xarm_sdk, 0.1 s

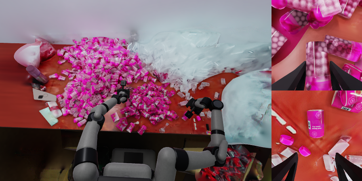R 430 -427 120, 0 0 -100, 65 76 0, 60. L 604 76 35, 64 -15 -75, -11 -99 10, 36. Camera 68 -37 1138, 44 2 -90, 4 -100 -1
right.set_servo_cartesian([430.4, -427.5, 119.9, -180.0, 0.2, 139.7])
right.set_gripper_position(563)
left.set_servo_cartesian([604.3, 75.7, 35.1, 172.2, -40.6, -1.4])
left.set_gripper_position(341)

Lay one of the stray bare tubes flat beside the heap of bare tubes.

right.set_servo_cartesian([430.3, -427.6, 119.9, -180.0, 0.2, 139.7])
right.set_gripper_position(569)
left.set_servo_cartesian([604.6, 86.1, 49.5, 173.7, -40.2, -1.3])
left.set_gripper_position(256)
